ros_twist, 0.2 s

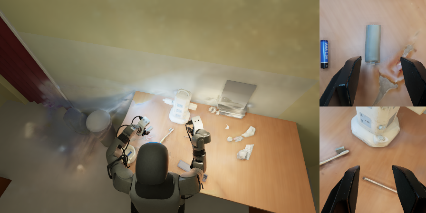R 348 -191 152, 68 28 -68, 37 -93 -1, 38. L 364 91 47, 39 -38 -84, -66 -75 3, 46. Camera -128 -25 1074, 56 3 -83, 5 -100 0

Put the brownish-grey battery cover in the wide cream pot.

right_twist: {linear: {x: 0.000, y: 0.000, z: 0.000}, angular: {x: 0.00, y: 0.00, z: 0.00}}
right_gripper: {position: 0.039}
left_twist: {linear: {x: 0.020, y: -0.012, z: -0.007}, angular: {x: 0.02, y: 0.03, z: -0.05}}
left_gripper: {position: 0.047}
